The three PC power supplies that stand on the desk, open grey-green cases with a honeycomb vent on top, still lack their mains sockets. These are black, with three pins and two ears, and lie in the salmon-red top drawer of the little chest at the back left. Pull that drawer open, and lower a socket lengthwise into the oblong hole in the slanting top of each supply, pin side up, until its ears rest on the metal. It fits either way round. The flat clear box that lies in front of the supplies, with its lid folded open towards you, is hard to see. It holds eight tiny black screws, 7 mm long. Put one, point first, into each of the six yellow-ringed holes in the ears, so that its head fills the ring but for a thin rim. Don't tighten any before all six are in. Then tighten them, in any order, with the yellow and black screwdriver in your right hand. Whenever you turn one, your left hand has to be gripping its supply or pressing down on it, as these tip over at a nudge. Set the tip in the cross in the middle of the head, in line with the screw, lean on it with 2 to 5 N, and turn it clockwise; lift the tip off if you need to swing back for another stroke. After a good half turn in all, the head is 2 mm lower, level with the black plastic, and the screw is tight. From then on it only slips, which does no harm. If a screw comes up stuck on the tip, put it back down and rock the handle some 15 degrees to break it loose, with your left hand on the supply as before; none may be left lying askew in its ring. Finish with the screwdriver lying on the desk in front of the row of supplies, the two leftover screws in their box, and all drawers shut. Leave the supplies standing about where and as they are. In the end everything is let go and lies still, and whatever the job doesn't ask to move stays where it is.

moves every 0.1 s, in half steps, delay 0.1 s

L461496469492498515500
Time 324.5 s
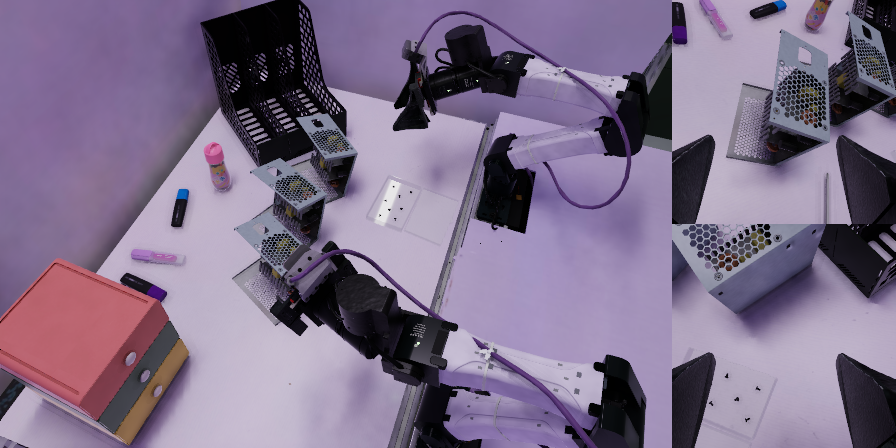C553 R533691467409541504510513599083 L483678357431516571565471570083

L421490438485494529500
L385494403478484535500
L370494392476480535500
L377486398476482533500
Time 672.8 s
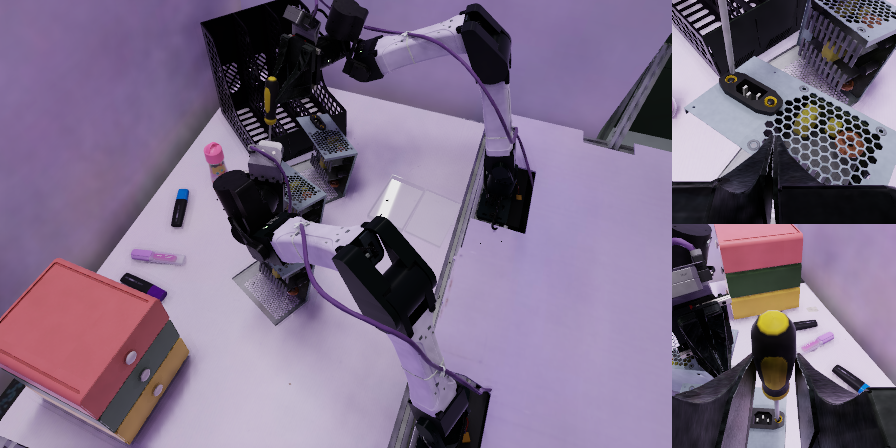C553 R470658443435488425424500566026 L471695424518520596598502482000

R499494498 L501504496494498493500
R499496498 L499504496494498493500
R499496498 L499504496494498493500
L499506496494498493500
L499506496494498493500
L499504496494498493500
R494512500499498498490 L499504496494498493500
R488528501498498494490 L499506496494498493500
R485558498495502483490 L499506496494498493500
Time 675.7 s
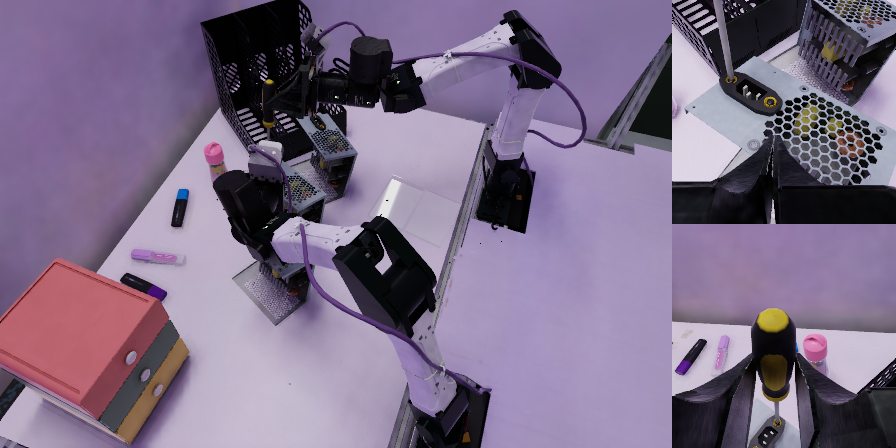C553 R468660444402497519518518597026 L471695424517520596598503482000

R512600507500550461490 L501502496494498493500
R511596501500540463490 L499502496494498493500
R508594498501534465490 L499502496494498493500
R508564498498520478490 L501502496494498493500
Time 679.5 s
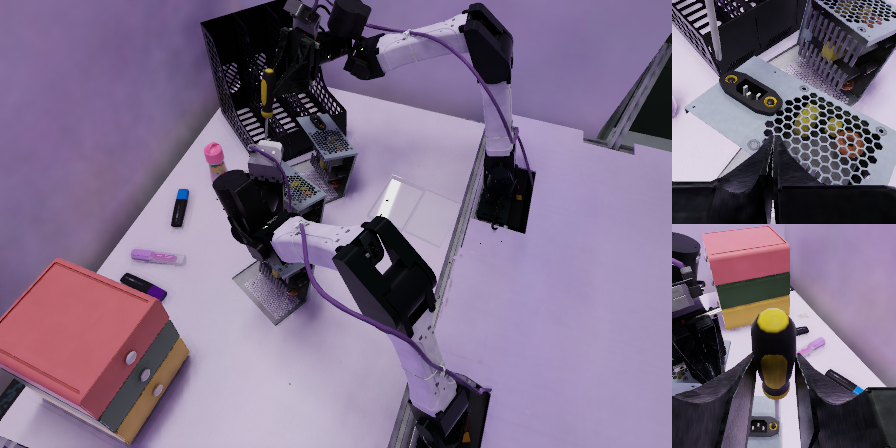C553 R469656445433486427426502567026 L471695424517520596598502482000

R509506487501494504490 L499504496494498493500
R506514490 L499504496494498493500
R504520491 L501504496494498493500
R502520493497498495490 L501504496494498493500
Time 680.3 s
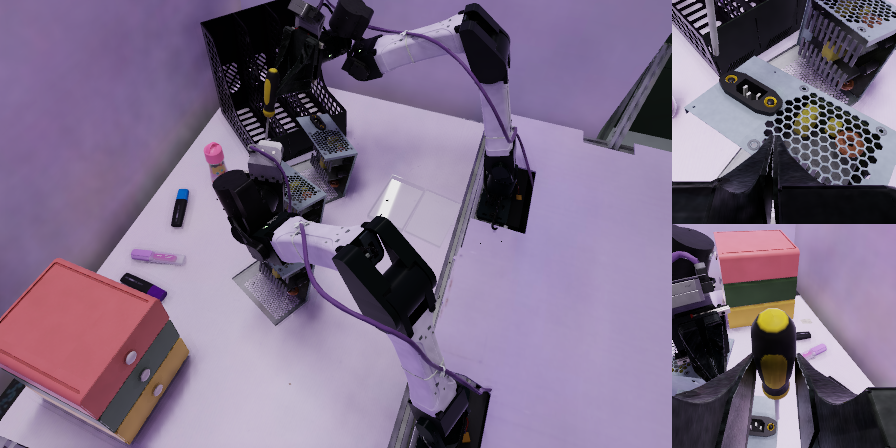C553 R470655445436484425424497565026 L471695424517520596598502482000

R498516494498500494490 L501504496494498493500
R497506497 L501506496494498493500
R498506501 L499506496494498493500
R499506502 L501506496494498493500
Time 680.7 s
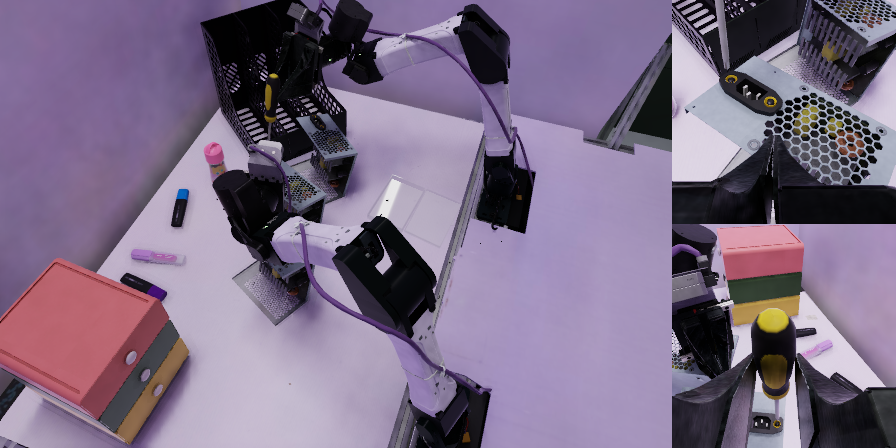C553 R471657444436484425424498565026 L471695424517520596598502482000

R499506502 L501506496494498493500
R497504503 L499506496494498493500
L501506496494498493500
L501506496494498493500
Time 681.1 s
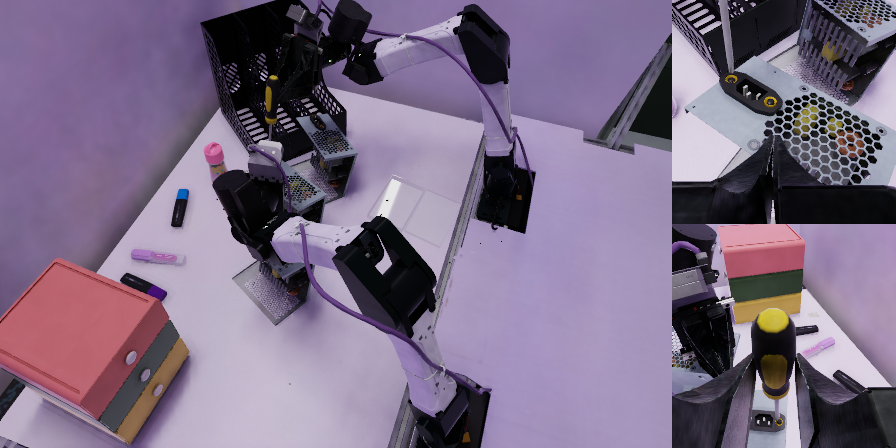C553 R471658444436485425424500565026 L471695424517520596598502482000

R499496502 L501506496494498493500
R499496502 L501506496494498493500
R499496502 L501506496494498493500
R499496502 L501506496494498493500
R499496502 L499506496494498493500
R499496502 L499506496494498493500
R499496502 L499506496494498493500
R499496502 L499506496494498493500
L499506496494498493500
L501506496494498493500
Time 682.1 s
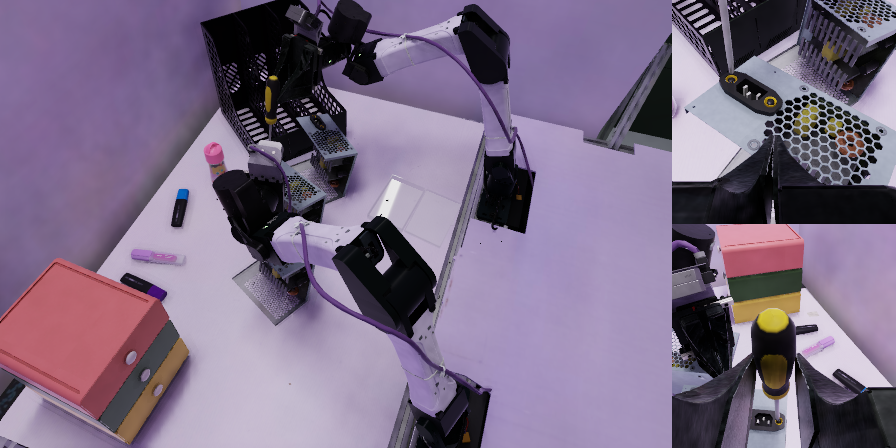C553 R470657444436485425424500565026 L471695424517520596598502482000

L501506496494498493500
L499506496494498493500
R500496500 L499506496494498493500
R500494500 L501506496494498493500
R500496500 L501506496494498493500
R500496500 L501506496494498493500
R500496500 L501506496494498493500
R500496500 L499506496494498493500
R500496500 L501506496494498493500
R500496500 L501506496494498493500
R500496500 L501506496494498493500
R500496500 L501506496494498493500
R499496498 L501506496494498493500
R500496500 L501506496494498493500
L501506496494498493500
L501506496494498493500
L501506496494498493500
L499506496494498493500
R494512502499500496490 L501506498494498493500
R488528501498500494490 L499506496494498493500
R485558500495502483490 L501506496494498493500
R484588496492504471490 L501506496494498493500
R486588495492514469490 L501506496494498493500
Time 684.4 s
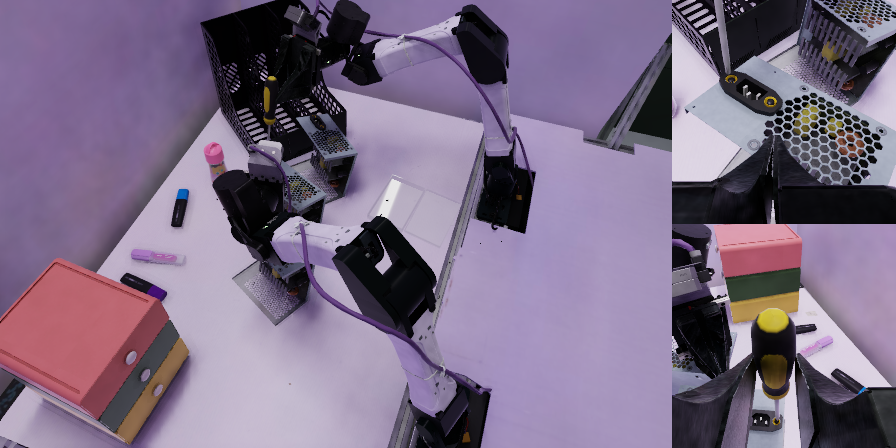C553 R469659444435485426425501566026 L471695424517520596598502482000

R490580492492522471490 L501506496494498493500
R492586494493536467490 L501506496494498493500
R495592497495546464490 L501506496494498493500
R498596499496552462490 L501506496494498493500
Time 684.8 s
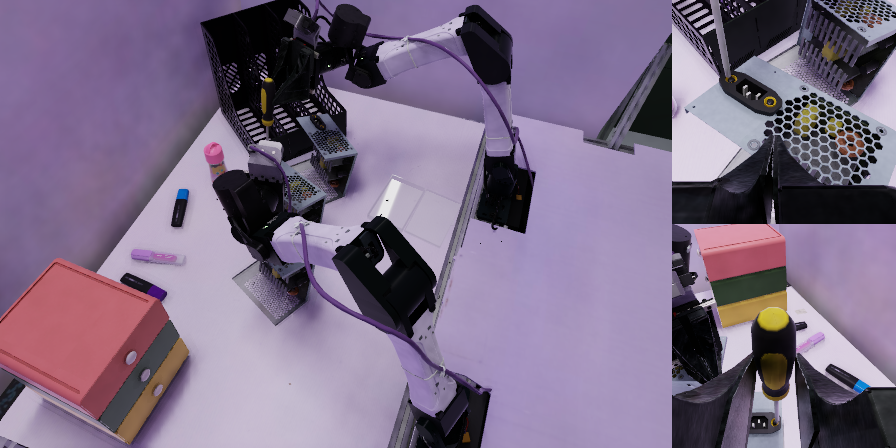C553 R468659444427485434432504574026 L471695424517520596598502482000

R501602502495554458490 L501506496494498493500
R501606504495554458490 L501506496494498493500
R503610505494554456490 L501506496494498493500
R505616505496552455490 L501506496494498493500
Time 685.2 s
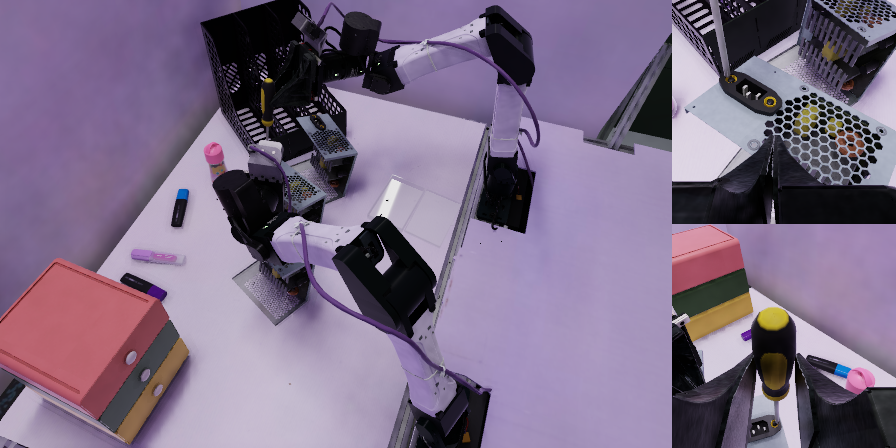C553 R468659444412487455454508588026 L471695424517520596598502482000

R510618506496552455490 L501506496494498493500
R512622505496552454490 L501506496494498493500
R514624507496552454490 L501506496494498493500
R514618507496552455490 L501504496494498493500
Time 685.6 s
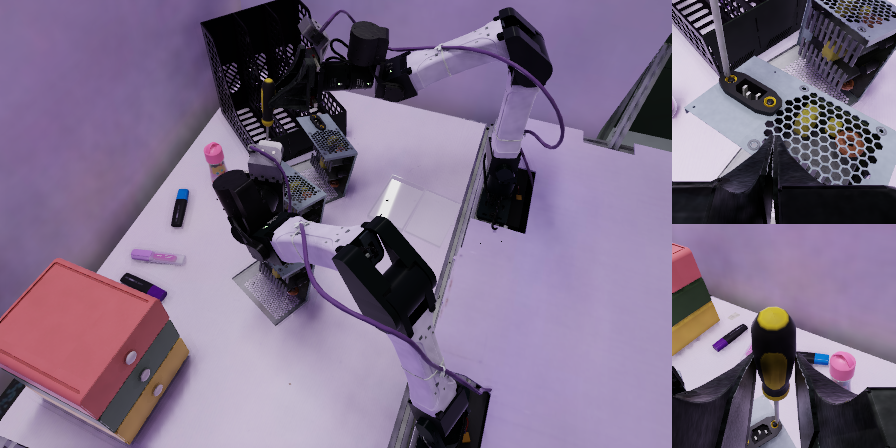C553 R468659444403490479478512597026 L471695424517520596598502482000

R516614504496550455490 L501504496494498493500
R516616504496550455490 L501504496494498493500
R515620502496550455490 L501504496494498493500
R515614502499550457490 L501504496494498493500
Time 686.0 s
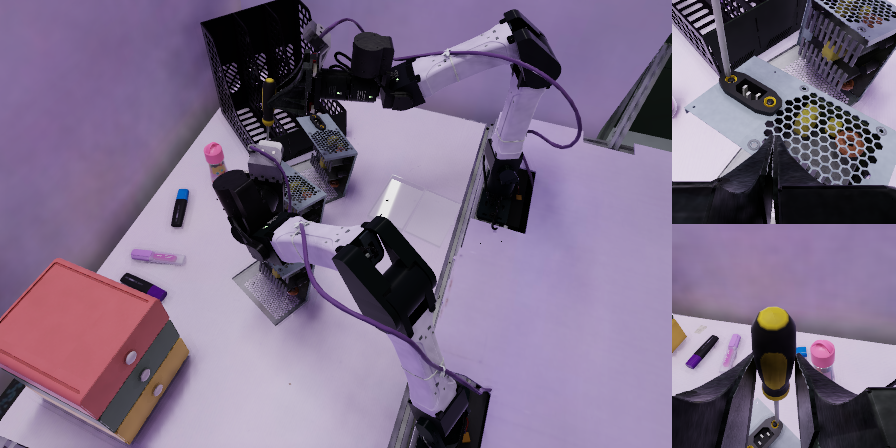C553 R468660445401493508507517598026 L471695424517520596598502482000

R513608501499548457490 L501504496494498493500
R510608499499546457490 L501504496494498493500
R508602498500546461490 L501504496494498493500
R506600492500538463490 L501504496494498493500
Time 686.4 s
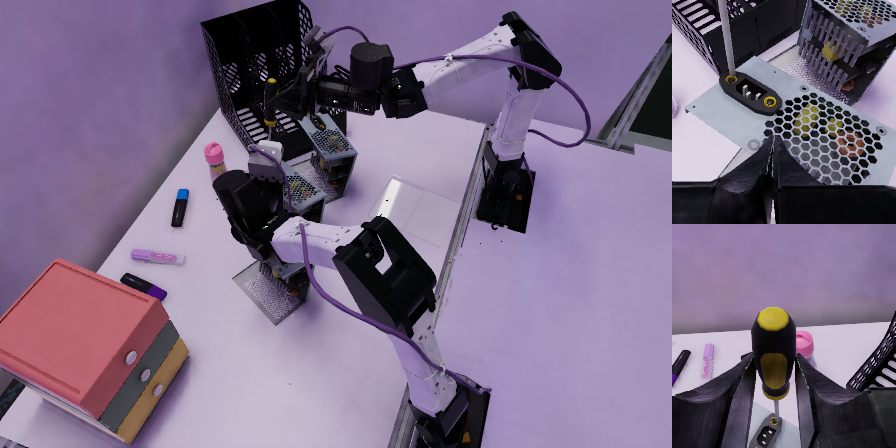C553 R469660445404497529528518594026 L471695424517520596598502482000

R505596488501530467490 L501504496494498493500
R504566491498516478490 L501504498494498493500
R504536491497506488490 L501504496494498493500
R511504493496500499490 L501504496494498493500
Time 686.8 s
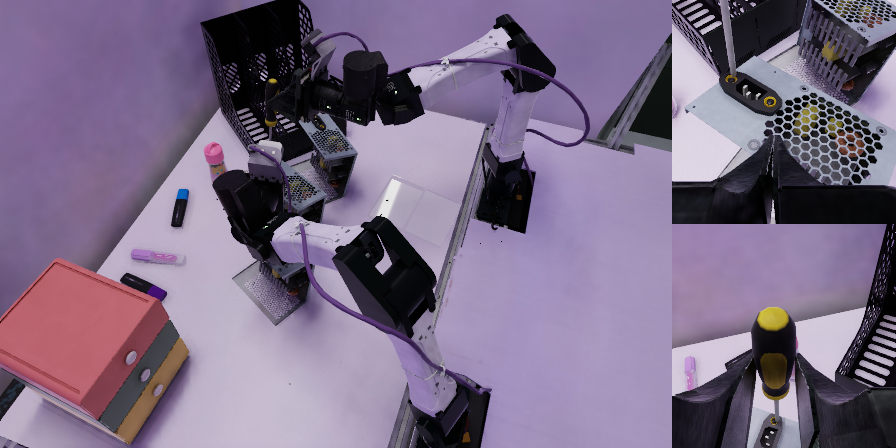C553 R470660445410500545544520588026 L471695424517520596598502482000

R515470496494498508490 L501504496494498493500
R524454496493496512490 L501502496494498493500
R535436499492496517490 L501502496494498493500
R532438497492496517490 L501502496494498493500
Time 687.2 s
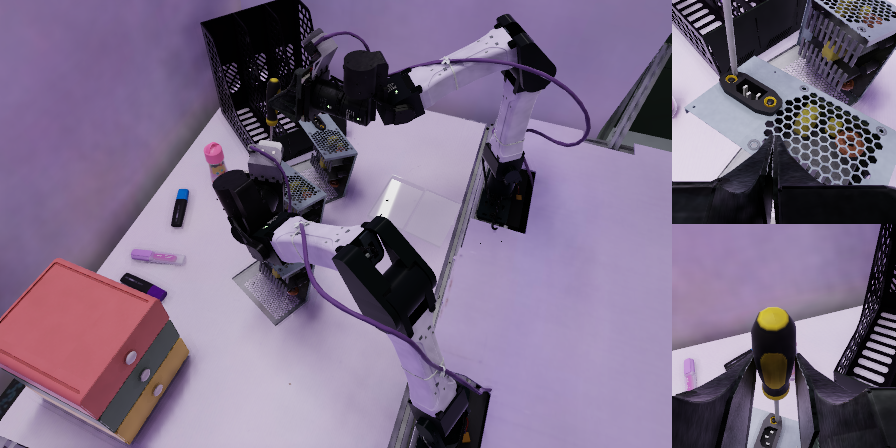C553 R471658446411500545544521587026 L471695424517520596598502482000

R525452493493496514490 L501502496494498493500
R514478490494496510490 L501502496494498493500
R505498486495494505490 L501502496494498493500
R500500500500500500490 L501502496494498493500
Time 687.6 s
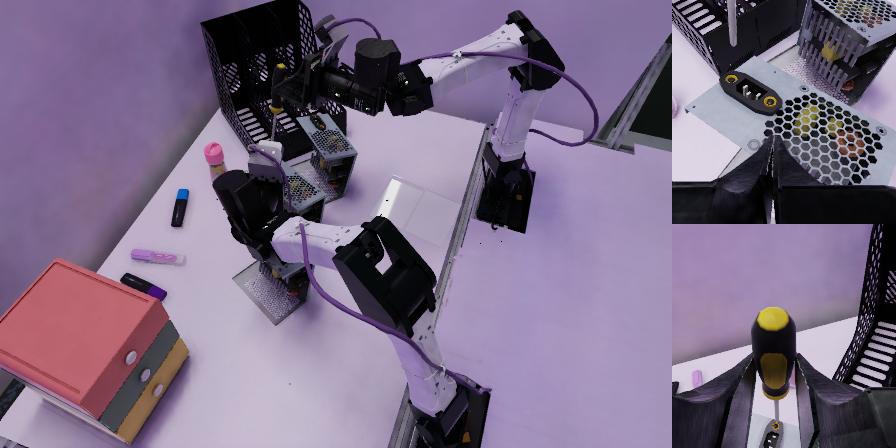C553 R474653447412497547544524586026 L471695424517520596598502482000

L501502496494498493500
L499500496494498493500
R499498496 L501500496494498493500
R498498494 L501500496494498493500
